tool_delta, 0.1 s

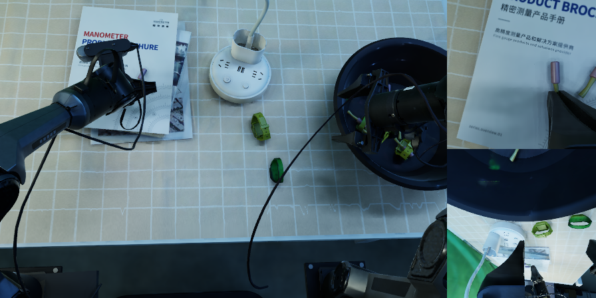R 283 702 297, -45 87 20, -17 14 -97, 78. L -144 796 374, -11 91 40, 98 2 20, 5. Camera 851, 8 95 31, 100 -9 0

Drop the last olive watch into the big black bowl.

R443514556479496476501 L504501486499499502495
